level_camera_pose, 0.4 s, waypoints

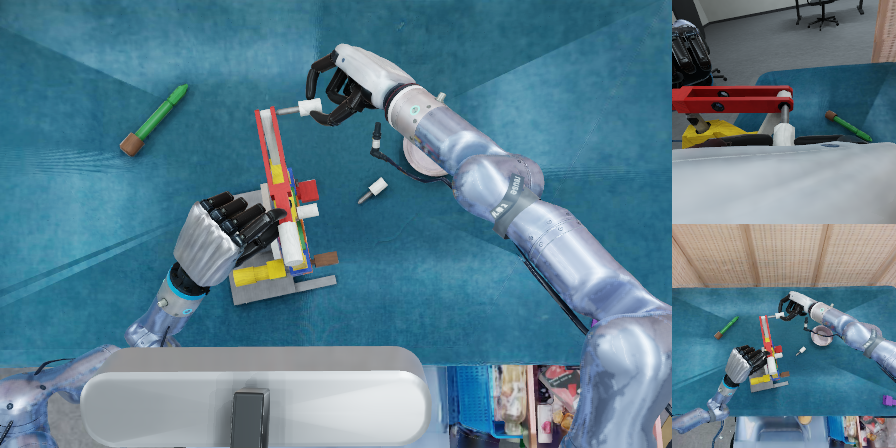R -32 823 291, -88 39 -27, -20 19 96, 17, tips -14 96 110, -33 107 139, -35 76 91, -47 74 74, -61 70 60. L -64 801 142, 95 13 27, 8 -98 18, 18, tips 7 97 113, 29 109 144, 31 83 91, 43 84 73, 56 79 58. Camera 1152, 0 99 16, 100 0 0
R492706323412539473480519596017t500500500i500500500m500500500r500500500l500500500 L484700285595513527508402518018t500500500i500500500m500500500r500500500l500500500

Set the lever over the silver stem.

R490706322412539473479519596000 L484700285595513527508402518000
